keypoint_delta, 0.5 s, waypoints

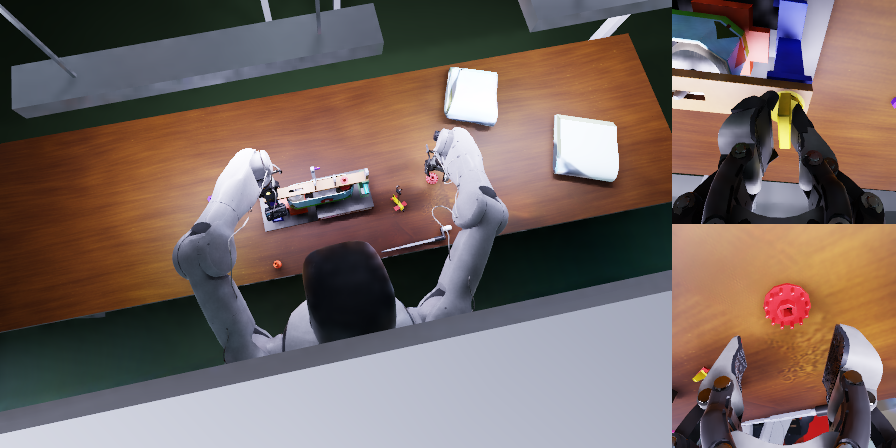R 367 1364 522, 0 100 0, 97 0 -25, 65. L -237 1247 401, 2 100 -1, -94 1 -34, 9. Camera 1425, 0 97 23, 100 1 0

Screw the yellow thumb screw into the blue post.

R500500500496501501505501499 L502500501502500516487501489
